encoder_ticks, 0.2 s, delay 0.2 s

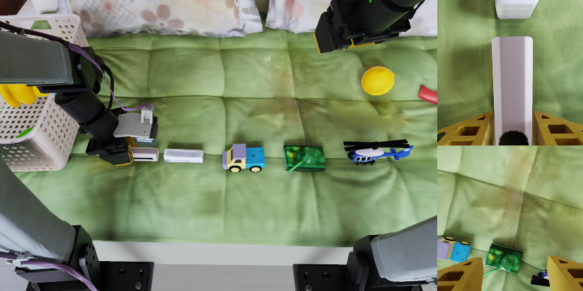R joints 3 85 88 -67 -8 -11, 341 -190 237, 43 16 -89, 28 -96 -3, 44. L joints 4 96 52 -49 17 95, 259 201 19, -2 -30 -95, -100 1 2, 24. Camera -76 1 547, 56 2 -83, 2 -100 -1
2082,3016,3052,1285,1961,1920,44,2097,3143,2645,1491,2242,3131,24

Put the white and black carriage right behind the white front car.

2075,3020,3072,1246,1943,1922,44,2097,3143,2645,1491,2242,3131,19
